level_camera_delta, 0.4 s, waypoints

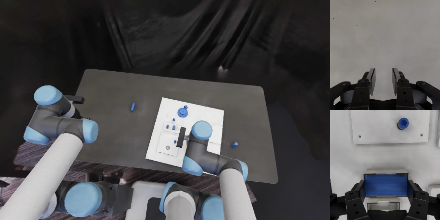R 149 905 219, -1 100 -1, 25 1 97, 55. L -396 812 309, 1 100 0, 100 -1 -10, 25. Camera 951, 2 90 44, 100 -2 0

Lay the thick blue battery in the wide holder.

R500502501500500500460 L500500500500500500499
